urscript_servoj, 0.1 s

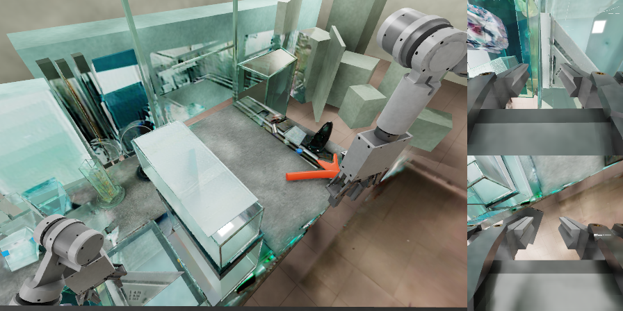R joints 1 49 20 -118 100 100 77, 400 -271 644, 0 0 -100, 34 -94 0, 41. L joints 92 115 -74 -122 22 126 -63, 262 364 353, -8 6 -99, 66 -74 -10, 50. Torso joints 221. Base. Camera 104 -1 1107, 68 0 -73, 0 -100 1
servoj([0.0238, 0.8613, 0.3539, -2.0613, 1.7478, 1.7410, 1.3507]) # right
rq_move(113) # right
servoj([1.6039, 2.0003, -1.2957, -2.1239, 0.3789, 2.1994, -1.1021]) # left
rq_move(84) # left
set_torso([0.221])
set_base([0.000, 0.000, 0.0000])

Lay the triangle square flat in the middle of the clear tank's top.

servoj([0.0143, 0.8619, 0.3486, -2.0647, 1.7364, 1.7338, 1.3509]) # right
rq_move(116) # right
servoj([1.5711, 1.9805, -1.3077, -2.1199, 0.3334, 2.2239, -1.1275]) # left
rq_move(82) # left
set_base([0.000, 0.000, -0.0011])
